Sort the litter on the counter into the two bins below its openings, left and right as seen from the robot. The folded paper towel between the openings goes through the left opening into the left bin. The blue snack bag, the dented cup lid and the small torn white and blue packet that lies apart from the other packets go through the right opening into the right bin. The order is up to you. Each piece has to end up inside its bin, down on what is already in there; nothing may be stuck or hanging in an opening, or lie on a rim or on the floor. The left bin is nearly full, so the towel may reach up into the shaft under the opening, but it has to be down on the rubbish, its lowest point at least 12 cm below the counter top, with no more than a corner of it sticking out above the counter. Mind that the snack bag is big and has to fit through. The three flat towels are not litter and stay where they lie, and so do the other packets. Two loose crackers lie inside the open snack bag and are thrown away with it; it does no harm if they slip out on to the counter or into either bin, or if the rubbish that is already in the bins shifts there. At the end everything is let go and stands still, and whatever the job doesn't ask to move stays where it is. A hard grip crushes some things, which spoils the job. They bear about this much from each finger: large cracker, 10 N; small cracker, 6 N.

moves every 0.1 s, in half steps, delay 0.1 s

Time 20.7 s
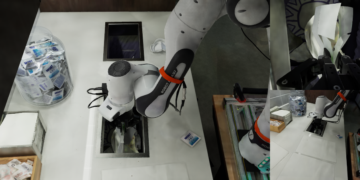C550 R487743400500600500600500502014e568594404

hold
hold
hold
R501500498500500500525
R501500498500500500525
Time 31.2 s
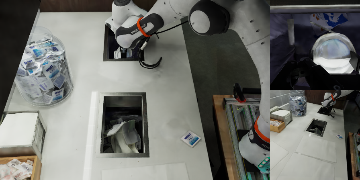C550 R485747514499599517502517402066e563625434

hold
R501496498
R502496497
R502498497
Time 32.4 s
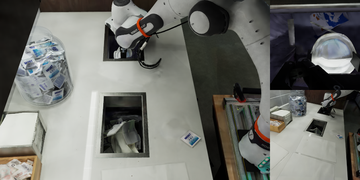C550 R485747514500599517501517402075e563626434

R502466494500500500508
R501436491
R502386485
R507348478
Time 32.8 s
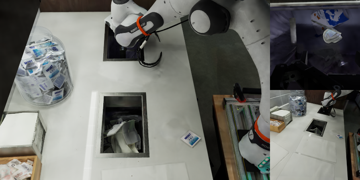C550 R484743514499598518501518402088e564623433

R514322464
R521314452497498498500
R541338417495492497500
R555368388494488494500
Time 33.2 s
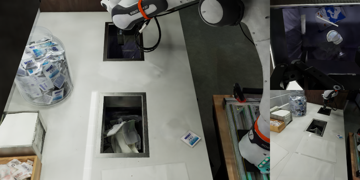C550 R483717513500598519502519402088e568610427

R575424351493480493500
R593464327492474490500
R605492313493470489500
R608504311495470490500
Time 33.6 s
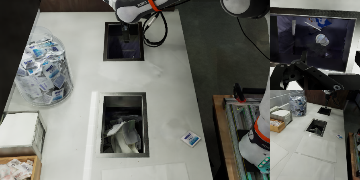C550 R491704494504598517510517402088e576595416

R606504314498468492500
R606502318499468494500
R605498323499468494500
R604496325500468496500
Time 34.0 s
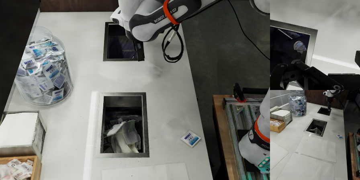C550 R504705468510598515525512404088e586583401

R600494327500468496500
R599492326498468496500
R596492326498470496500
R593492327497470498500
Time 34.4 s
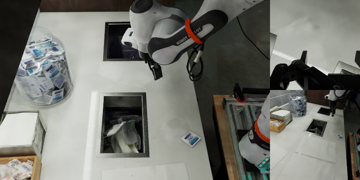C550 R518706442515598516540509409088e597577386

R592492329497470498500
R594492330498470496500
R594490333496470495500
R592488333496470495500
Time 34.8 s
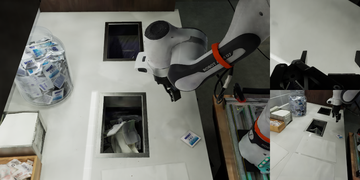C550 R531707416518597518553506415088e611575371

R590494337495470497500
R586500339495470497500
R571532365496474500500
R554562392496480500500
